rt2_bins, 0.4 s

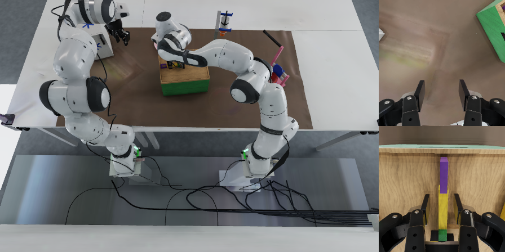R 469 131 173, 0 -1 -100, 99 14 -1, 36. L 516 387 305, 0 -1 -100, -46 -89 1, 50. Camera -310 20 1193, 36 -1 -93, 1 -100 1

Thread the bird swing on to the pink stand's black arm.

0 128 128 128 128 128 128 254 129 128 127 128 128 128 111
